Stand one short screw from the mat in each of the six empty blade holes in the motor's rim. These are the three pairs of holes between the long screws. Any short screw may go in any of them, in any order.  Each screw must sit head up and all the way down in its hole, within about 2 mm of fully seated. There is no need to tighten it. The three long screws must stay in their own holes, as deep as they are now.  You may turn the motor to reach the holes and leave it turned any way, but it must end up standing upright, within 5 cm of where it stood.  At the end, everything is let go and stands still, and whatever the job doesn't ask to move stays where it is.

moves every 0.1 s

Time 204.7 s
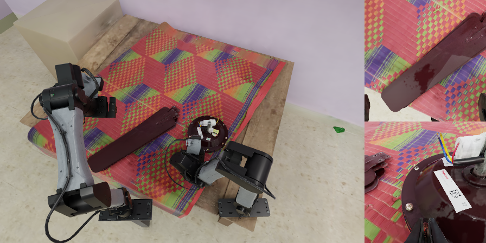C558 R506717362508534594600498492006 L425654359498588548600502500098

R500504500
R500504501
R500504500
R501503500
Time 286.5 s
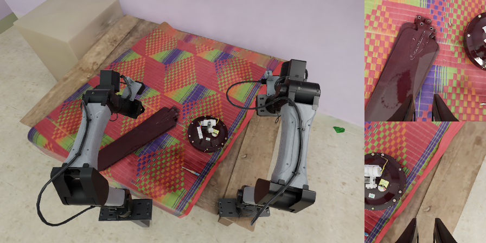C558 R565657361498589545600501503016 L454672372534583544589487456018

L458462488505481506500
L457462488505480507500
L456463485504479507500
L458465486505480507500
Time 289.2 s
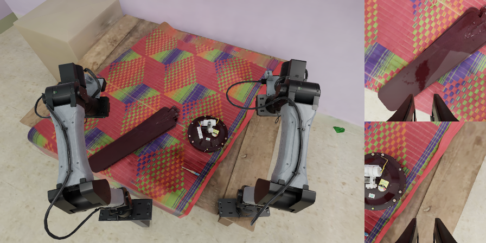C558 R565657361498589545600501503016 L425656360500589545600501498018

L497489496504498502500
L497493497503498501500
L498494497502499501500
L498494497502499501500
L498494498502499501500
L498494498502499501500
L498495497
L498495497
L498495497
L498496497
L498495497
L498495497
L498496497
L498495497
L498496497
L498495497
L498495497
L498495497
L498495497
L498495497
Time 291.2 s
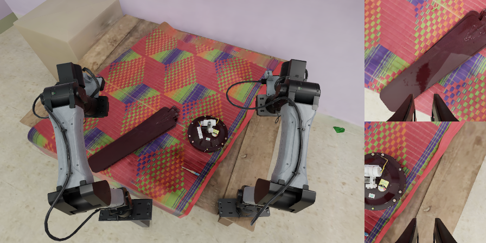C558 R565657361498589545600501503016 L425655360499588547600501499018

L498496497
L499497498
L500498499
hold
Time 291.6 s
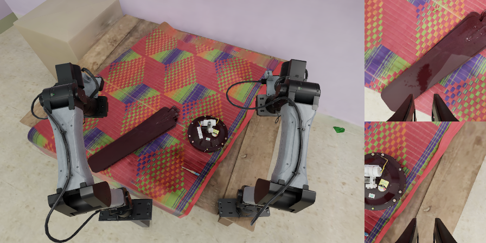C558 R565657361498589545600501503016 L425654359498588548600502500018

done
